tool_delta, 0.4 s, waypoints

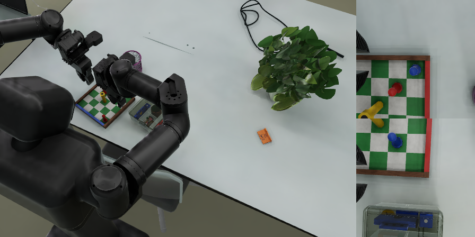R -243 1145 758, 1 100 1, 81 0 -58, 23. L -383 1139 869, 1 100 1, 78 0 -63, 23. Camera 1236, 0 86 51, 100 0 0

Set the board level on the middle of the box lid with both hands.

R501495500500498504501 L499494505501498498501
